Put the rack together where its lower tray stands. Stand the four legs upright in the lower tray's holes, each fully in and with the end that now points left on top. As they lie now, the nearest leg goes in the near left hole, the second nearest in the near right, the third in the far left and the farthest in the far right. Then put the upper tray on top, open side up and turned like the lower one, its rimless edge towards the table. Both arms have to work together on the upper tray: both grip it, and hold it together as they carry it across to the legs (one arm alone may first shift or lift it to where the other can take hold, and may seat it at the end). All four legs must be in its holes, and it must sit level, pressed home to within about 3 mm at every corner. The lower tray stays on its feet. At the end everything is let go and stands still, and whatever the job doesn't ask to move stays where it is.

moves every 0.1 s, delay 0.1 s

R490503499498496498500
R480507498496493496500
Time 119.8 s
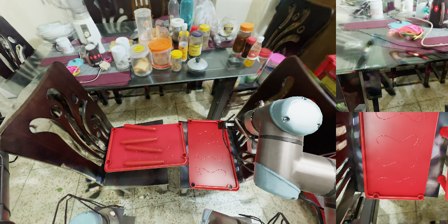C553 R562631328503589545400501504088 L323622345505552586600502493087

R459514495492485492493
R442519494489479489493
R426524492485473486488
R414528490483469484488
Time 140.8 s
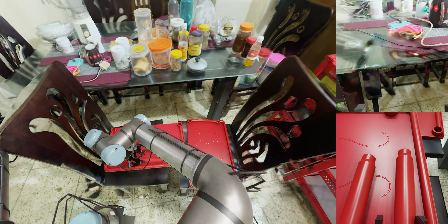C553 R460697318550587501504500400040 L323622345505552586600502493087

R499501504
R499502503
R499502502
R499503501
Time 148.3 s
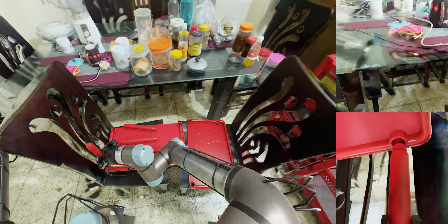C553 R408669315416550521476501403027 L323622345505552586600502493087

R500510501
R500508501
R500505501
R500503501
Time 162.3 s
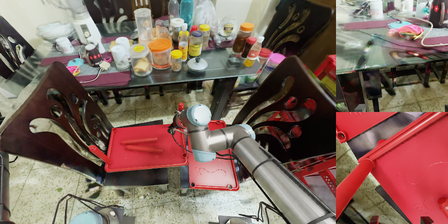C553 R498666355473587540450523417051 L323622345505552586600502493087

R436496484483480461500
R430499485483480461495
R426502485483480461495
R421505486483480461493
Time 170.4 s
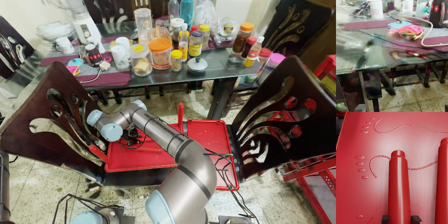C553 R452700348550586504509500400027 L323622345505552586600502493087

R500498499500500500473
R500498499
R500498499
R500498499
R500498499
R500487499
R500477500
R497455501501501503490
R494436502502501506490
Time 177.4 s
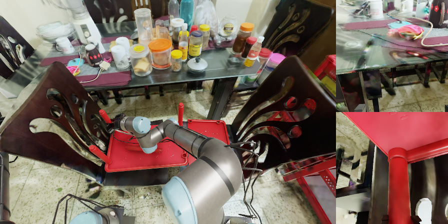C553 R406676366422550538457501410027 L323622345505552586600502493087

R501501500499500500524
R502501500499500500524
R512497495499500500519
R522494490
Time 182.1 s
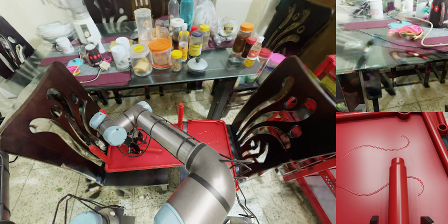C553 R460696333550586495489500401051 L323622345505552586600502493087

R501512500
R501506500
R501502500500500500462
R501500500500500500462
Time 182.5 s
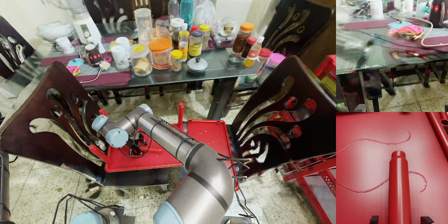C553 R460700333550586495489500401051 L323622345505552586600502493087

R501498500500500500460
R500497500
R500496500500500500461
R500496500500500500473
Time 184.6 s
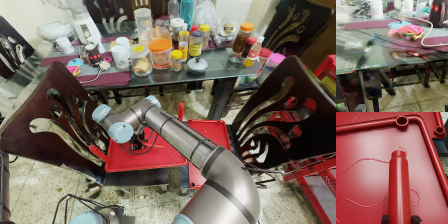C553 R465682333538592496487501401027 L323622345505552586600502493087

R551471489511506543490
R552475489511506544490
R553477489512506545490
R553478489512506545490
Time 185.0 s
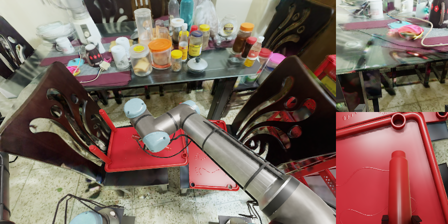C553 R477674330504600503481504402027 L323622345505552586600502493087

R553478489512506545490
R553477489512506545490
R553477489512506545490
R553476489513506545490
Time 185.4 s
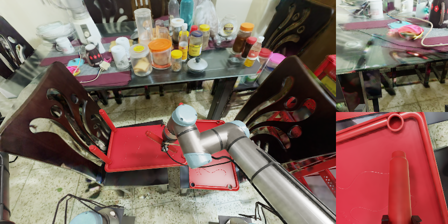C553 R490669328467593513474504404027 L323622345505552586600502493087

R552476489513506545490
R552475490513506545490
R552486491512506542490
R551496492510506538490
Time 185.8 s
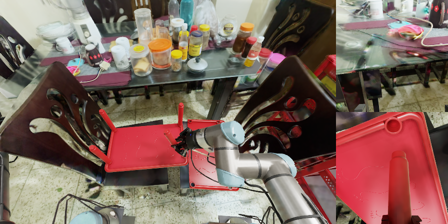C553 R503663325436573523468502405027 L323622345505552586600502493087

R543511496508505528490
R535523498506504518490
R523521500504503511490
R514517500502502505490
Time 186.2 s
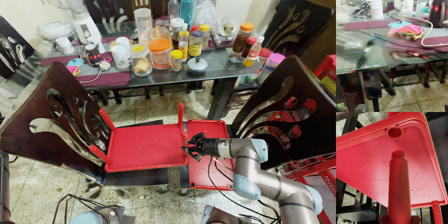C553 R514665323421553530464500407027 L323622345505552586600502493087

R507510500
R503506500
R501503500
hold
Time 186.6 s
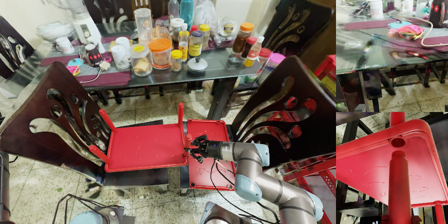C553 R516668323420550532463501407027 L323622345505552586600502493087

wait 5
R499504500
R499509501
R499513501
R499515501
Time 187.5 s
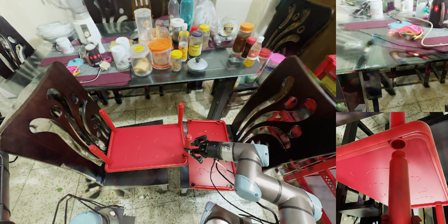C553 R516669323420550532463500407027 L323622345505552586600502493087

R499514501
R499513500
R499511500
R499511500
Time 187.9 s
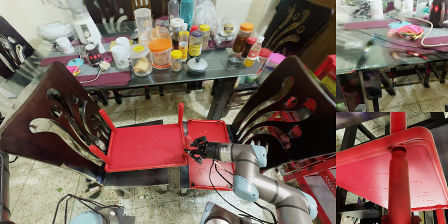C553 R516673323420550532463500407027 L323622345505552586600502493087

R499508500
R500505500
R500503500
hold
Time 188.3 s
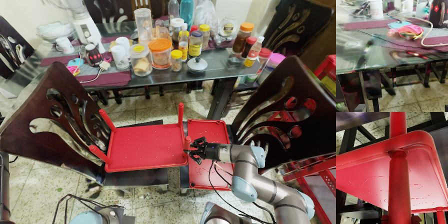C553 R516674323420550532463500407027 L323622345505552586600502493087

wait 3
R501502499
R503504498
R503506498
R502507498
R501506499
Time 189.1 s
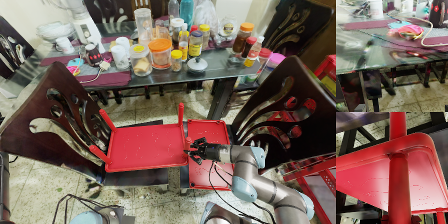C553 R516676323420550532463500407027 L323622345505552586600502493087

R500505500
R500502500500500501523
R500501500500500501523
R501499500500500501523
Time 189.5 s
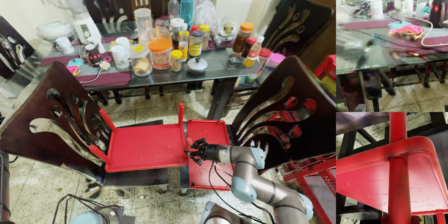C553 R516677323420550532463500407027 L323622345505552586600502493087

R502499499500500500523
R512496495500500500519
R522493491
R541489488497503499500
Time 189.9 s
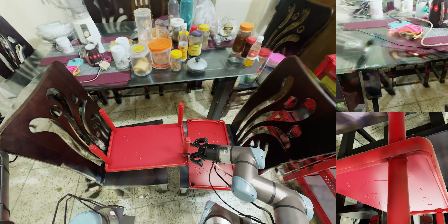C553 R517677323419550532463500407050 L323622345505552586600502493087

R555485485495505498500
R550487497486514496500
R541490509479522493500
R528494522471529491500
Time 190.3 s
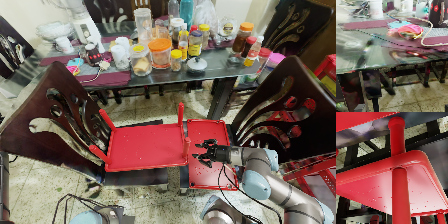C553 R528674320422553533459496409050 L323622345505552586600502493087

R519496525474527491500
R514497534469533490500
R513497539465537489500
R510498535471532490500
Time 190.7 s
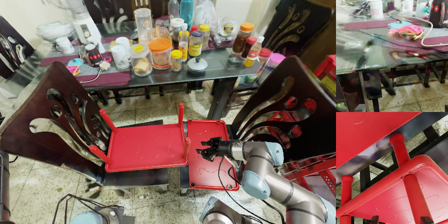C553 R534674325434566535439480424050 L323622345505552586600502493087

R510498540466537489500
R512500547463543488500
R514502553460549487500
R516508560459555488500
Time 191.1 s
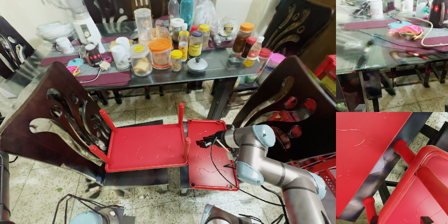C553 R537674334450581531418468453050 L323622345505552586600502493087

R518512565460559489500
R520519570463563490496
R522524573467565491500
R524531575471568492493
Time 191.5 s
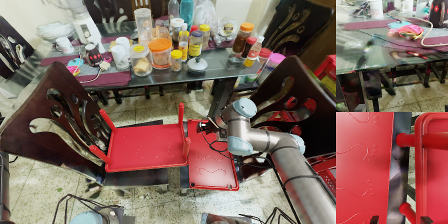C553 R541677349470594519405468507050 L323622345505552586600502493087

R526536577476570492490
R527541579480571493492
R529545580484572493493
R529546579487570493493
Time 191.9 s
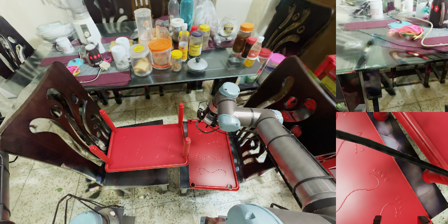C553 R547685367485598510425482564043 L323622345505552586600502493087

R528546577488569492500
R525542568490561493495
R522537561491555494495
R518530548493544495500
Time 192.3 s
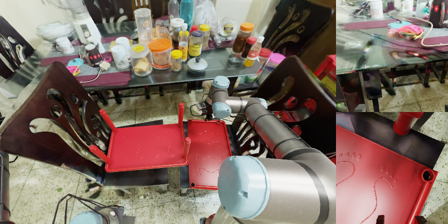C553 R554696385495600504471494595038 L323622345505552586600502493087

R514523538495535496500
R509515526497523497500
R506509516498514498500
R503504509499507499500
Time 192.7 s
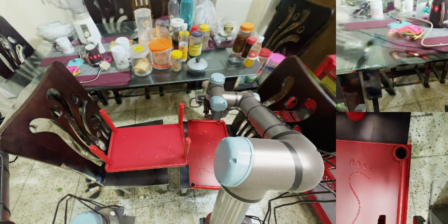C553 R558702395499600500502500600035 L323622345505552586600502493087

R501502505499503499500
R500500503
hold
hold
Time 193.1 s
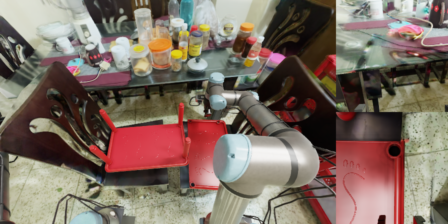C553 R559703396500600499506501600035 L323622345505552586600502493087

hold
hold
hold
hold
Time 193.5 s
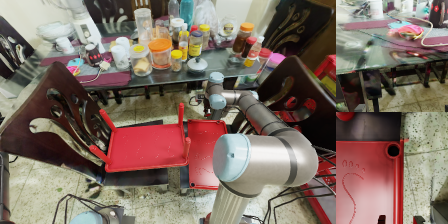C553 R558703396500600499506501600035 L323622345505552586600502493087

R500510499
R500520499
R500537500
R500551500
R500557500500501500495
R500560500501501500495
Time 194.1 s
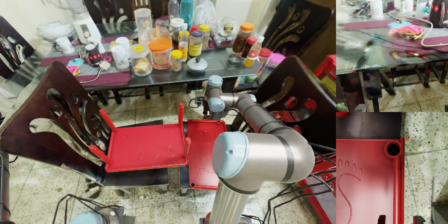C553 R558710397500600499506501600035 L323622345505552586600502493087

R500550499500501500495
R500540499
R500529499
R500522499
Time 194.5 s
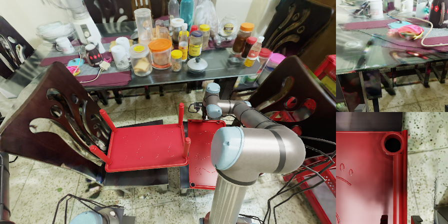C553 R558722397500600500507500600030 L323622345505552586600502493087

R500515499
R500510499
R500506499
R500504499
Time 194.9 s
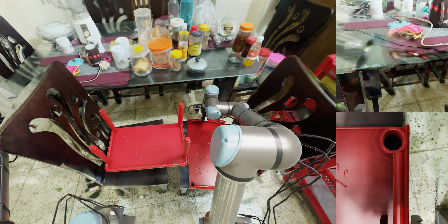C553 R558726397500600500507500600030 L323622345505552586600502493087

R500502499
hold
hold
hold
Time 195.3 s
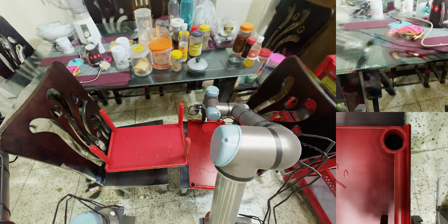C553 R558727396500600499507501600030 L323622345505552586600502493087

hold
R500499500500500500479
R500499501500500500479
R500499501500500500470
R500499500500500500470
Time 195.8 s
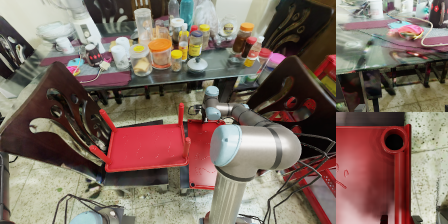C553 R558727396500600499507501600024 L323622345505552586600502493087

R500499501500500500482
R500499501501500500485
R500499501501500500485
R500500501501500500485
hold
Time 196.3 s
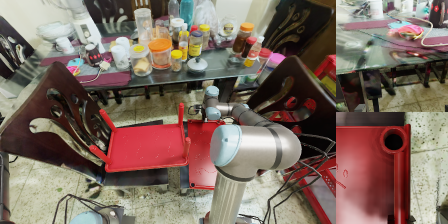C553 R558727396500600499507501600015 L323622345505552586600502493087

hold
hold
hold
R500500499
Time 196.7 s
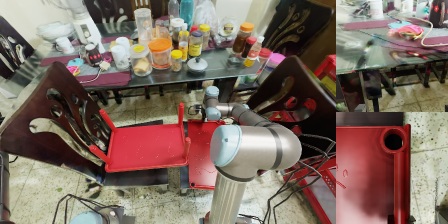C553 R558727397500600500507500600015 L323622345505552586600502493087

hold
R500490499501500500490
R501482499502500500490
R502470499504500500490
R503461498506500500490
R504454498507500500490
